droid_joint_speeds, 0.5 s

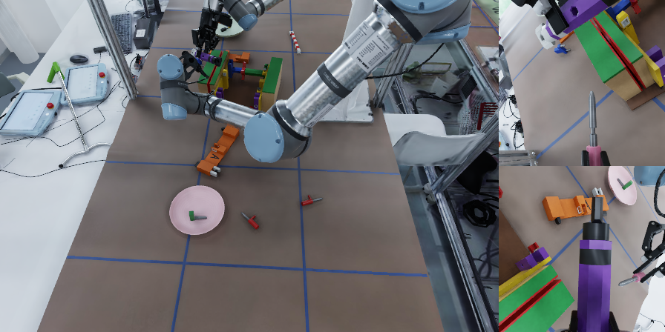R joints 46 -43 77 -43 122 -57, 625 -7 242, 24 60 -76, 63 50 59, 31. L joints -57 -138 -56 -160 -136 -310, 705 145 205, 18 -62 -76, -71 45 -54, 15. Camera 377 1112 1026, 3 -58 -82, -100 -4 0

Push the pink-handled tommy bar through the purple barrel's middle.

[0.01, 0.24, -0.18, -0.35, 0.16, -0.04, 1.00, -0.01, 0.03, 0.06, -0.34, 0.07, 0.05, 1.00]
